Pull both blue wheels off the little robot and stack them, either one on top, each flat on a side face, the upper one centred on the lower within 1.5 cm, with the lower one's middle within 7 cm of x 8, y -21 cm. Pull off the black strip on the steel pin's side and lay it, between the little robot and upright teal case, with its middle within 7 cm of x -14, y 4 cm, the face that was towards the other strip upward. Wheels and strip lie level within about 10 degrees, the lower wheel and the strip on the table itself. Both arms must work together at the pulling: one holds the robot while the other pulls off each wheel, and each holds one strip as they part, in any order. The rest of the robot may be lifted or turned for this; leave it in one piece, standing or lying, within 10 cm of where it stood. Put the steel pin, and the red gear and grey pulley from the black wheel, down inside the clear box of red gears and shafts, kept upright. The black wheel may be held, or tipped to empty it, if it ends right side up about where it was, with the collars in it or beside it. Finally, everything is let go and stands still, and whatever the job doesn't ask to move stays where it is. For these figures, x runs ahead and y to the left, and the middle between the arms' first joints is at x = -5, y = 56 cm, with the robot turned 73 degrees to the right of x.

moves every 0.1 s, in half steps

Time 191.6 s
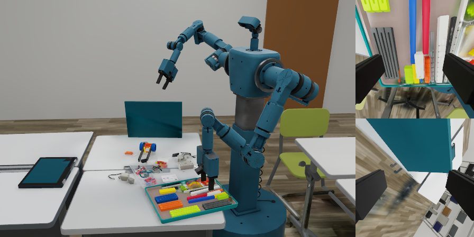C520 R471636791460579453456439435072e534547887 L531695580502600501467500594072e584668592

R489494507558482510500e448380392
R482484504556484516500e455390382
R475476499553486519500e464402376
R470470494550486520500e471412368
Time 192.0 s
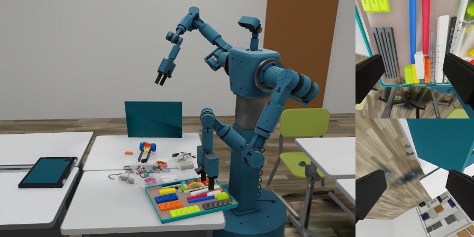C520 R467632792454587483470467411072e526524862 L531695580502600501467500594072e584668592

R470466483545486523500e479426369
R469460474540486525500e486438369
R471458464538486524500e494448370
R473458458534486525500e497458373
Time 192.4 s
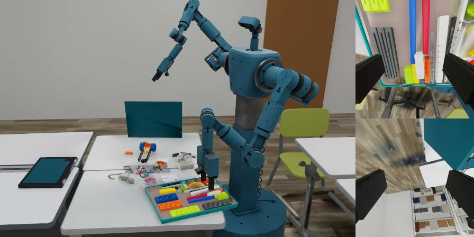C520 R461624786439579503484491402072e523511835 L531695580502600501467500594072e584668592

R478460449529486525500e504468382
R481460446525486526500e507476388
R485464441519486524500e511484400
R491468443518486521500e512490409
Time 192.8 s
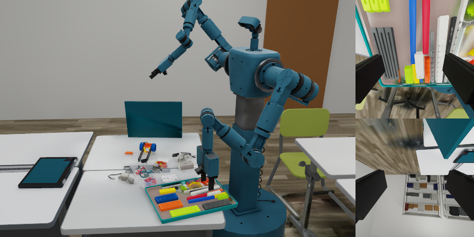C520 R457615774424565508494506400072e525506812 L531695580502600501467500594072e584668592

R494474445515486518500e513494417
R497478448511488517500e513496428
R499482455510490514500e512500438
R500486464507492511500e511500453
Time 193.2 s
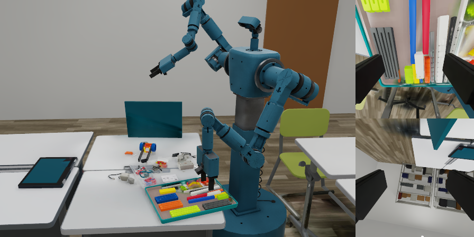C520 R457610763417555506502514401072e528505798 L531695580502600501467500594072e584668592

R498492476504496508500e507502469
R498496489e502502482
R497498497e500500494
R497500501
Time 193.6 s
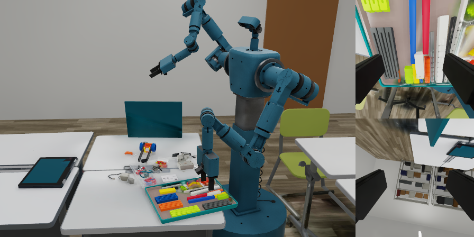C520 R457609761415553505503515401072e528506794 L531695580502600501467500594072e584668592

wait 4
R496502494500498500500e496504494
R487512476e482512481
R478526454500498500500e459528462
R475542429500496500500e441544445
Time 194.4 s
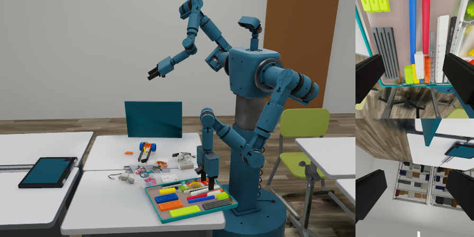C520 R454613754415553504504515401072e522510789 L531695580502600501467500594072e584668592

R474558412498496499500e430560434
R478576396497496497500e425578426
R485596384494496494500e421596418
R497612378493500491500e424612415
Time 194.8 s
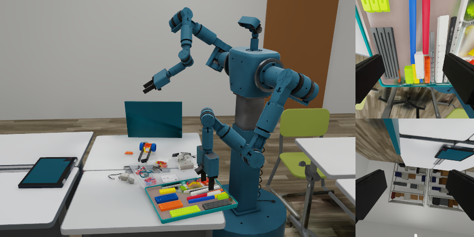C520 R449629731416554501507511401072e507528773 L531695580503600501467500594072e584668592

R512624379491502488500e431628414
R526634386490504486500e442638419
R542640396489508483500e455648424
R557642408490512481500e470650430
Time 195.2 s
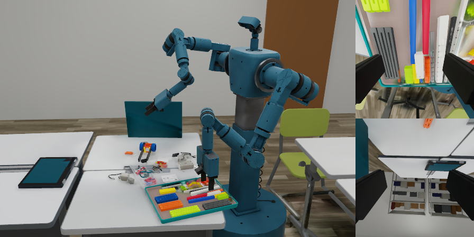C520 R455657707422563500502503400072e496557757 L531695580503600501467500594072e584668592

R566638424492514480500e484648437
R570626442494516481500e497634448
R570614459496518482500e507622458
R572602471498516482500e512608466
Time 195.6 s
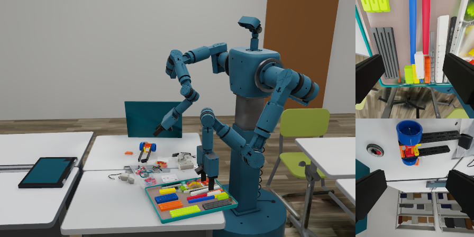C520 R469682696431572507490500401072e495584746 L531695580503600501467500594072e584668592

R562582482499514485500e516586474
R546560491500512489500e515560482
R527534495500506494500e510534491
R511514498e503514497
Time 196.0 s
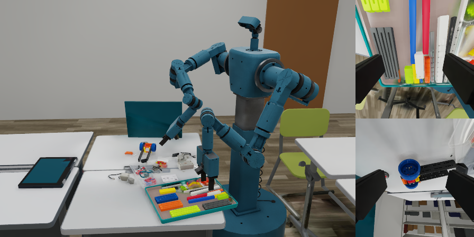C520 R477692694437577511483500402072e498596743 L531695580503600501467500594072e584668592

R502504501
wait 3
R497504503
R494508504
R488512509
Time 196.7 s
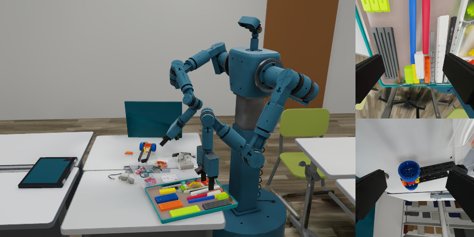C520 R477693694437577511483500401072e497597743 L531695580503600501467500594072e584668592

R483516511
R483518511500500500495
R483518511500500500495
R483518513
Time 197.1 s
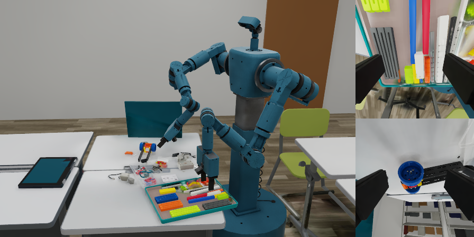C520 R473697696437577511483500402068e496599745 L531695580503600501467500594072e584668592

R484518514
R483520511
R481520510
R484520509
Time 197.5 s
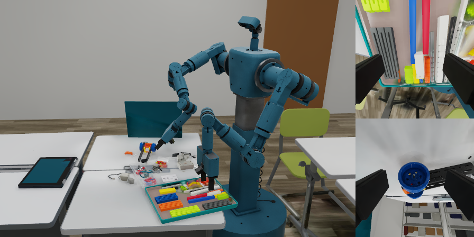C520 R469701698437577511483500402068e494601747 L531695580503600501467500594072e584668592

R483520507
R483520505
R483520505
R488518504
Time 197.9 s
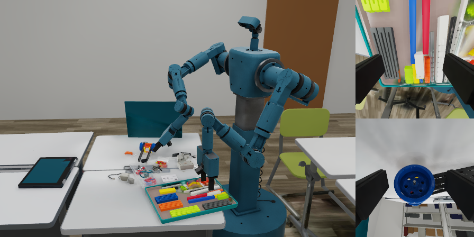C520 R466705699437577511483500402068e494604748 L531695580503600501467500594072e584668592

R490512503
R496506501500498500460
R500502500500498500460
R499500502500500500460
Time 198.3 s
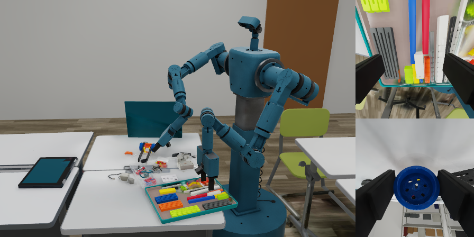C520 R465706699437577511483500401048e494605748 L531695580503600501467500594072e584668592

R498500499500500500460
R500500500500500500460
R500500500500500500460
R500494500
R500486500
